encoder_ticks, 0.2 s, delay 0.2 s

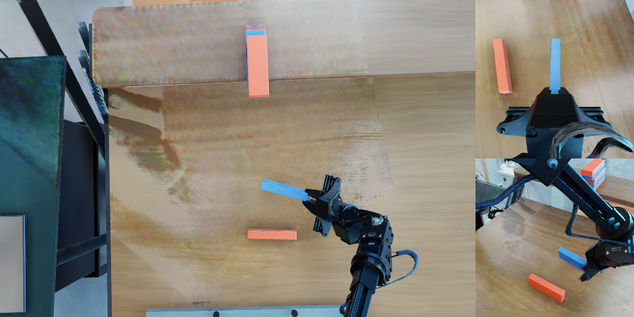R joints -32 28 19 -136 -56 38, 322 -98 59, 26 49 -84, 96 -21 17, 14. Camera 352 1 845, 5 4 -100, 0 -100 -4
1681,2362,2265,496,1413,2479,14

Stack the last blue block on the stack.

1724,2182,2404,541,1606,2488,0
